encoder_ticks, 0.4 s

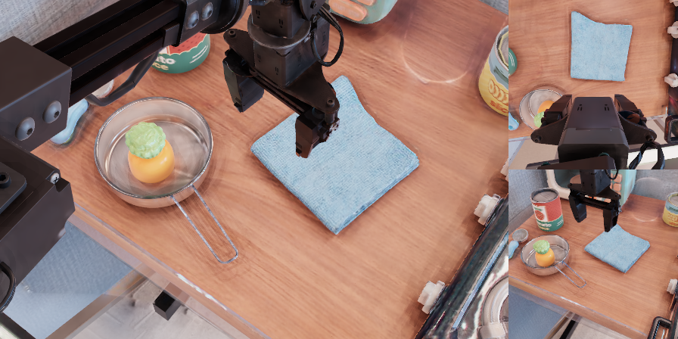R joints 3 8 16 -5 65 13, 302 5 105, -1 -6 -100, -16 -99 6, 56. Camera 38 -155 583, 40 28 -88, 57 -82 0
2083,2136,2231,1996,2788,2196,56

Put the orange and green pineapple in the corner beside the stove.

2157,2100,2294,2007,2761,2207,56
